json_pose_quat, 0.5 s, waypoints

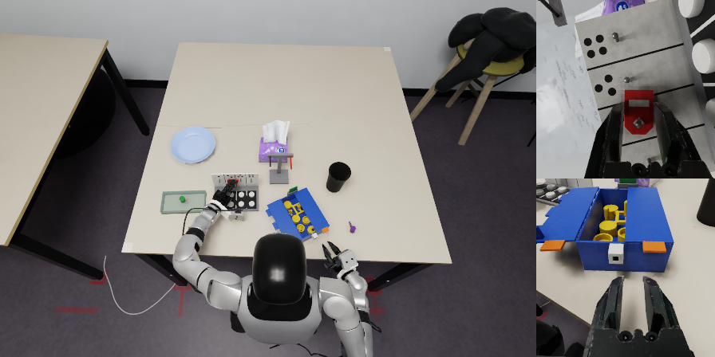R 193 -173 47, 86 43 -27, 45 -89 1, 18. L 419 168 64, 89 -43 -14, -3 26 -96, 25. Camera -117 40 1077, 48 0 -87, 2 -100 1
{"right": {"position": [0.193, -0.173, 0.047], "rotation": [0.135, -0.774, -0.190, -0.589], "gripper": 0.018}, "left": {"position": [0.419, 0.168, 0.064], "rotation": [0.409, -0.326, 0.682, -0.512], "gripper": 0.025}}

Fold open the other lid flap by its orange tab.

{"right": {"position": [0.211, -0.189, 0.041], "rotation": [0.135, -0.774, -0.179, -0.592], "gripper": 0.017}, "left": {"position": [0.418, 0.167, 0.064], "rotation": [0.408, -0.328, 0.680, -0.514], "gripper": 0.000}}
